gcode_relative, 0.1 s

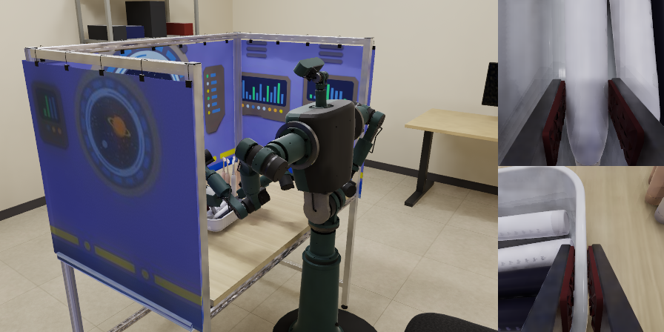R 409 4 62, 76 15 -64, 8 -99 -14, 6. L 455 127 36, 3 -44 -90, -100 -8 1, 24. Camera -716 1440 885, 56 -76 -34, -81 -59 0

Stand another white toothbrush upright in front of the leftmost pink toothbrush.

T1 G91 G1 X0.0 Y0.0 Z0.0 A0.0 B0.0 C0.0 S0.3
T2 G91 G1 X0.0 Y0.0 Z6.3 A0.0 B0.0 C0.0 S0.0
